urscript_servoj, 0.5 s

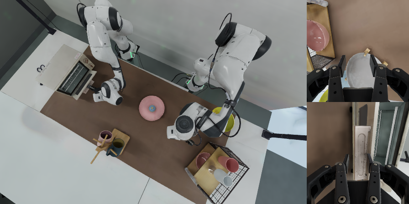R joints 28 24 -3 -112 -58 88 51, 532 -401 100, 3 -94 -34, 1 -34 94, 40. L joints -6 -7 -3 -120 21 117 4, 547 433 214, 11 32 -94, -31 -89 -34, 50. Camera 570 216 967, -19 -10 -98, -46 89 0
servoj([0.4909, 0.4237, -0.0524, -1.9545, -1.0042, 1.5419, 0.8872]) # right
rq_move(139) # right
servoj([-0.1134, -0.1154, -0.0609, -2.0857, 0.3657, 2.0419, 0.0652]) # left
rq_move(110) # left

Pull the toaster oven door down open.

servoj([0.4674, 0.4735, -0.0145, -1.8950, -0.8712, 1.6224, 0.9037]) # right
rq_move(109) # left
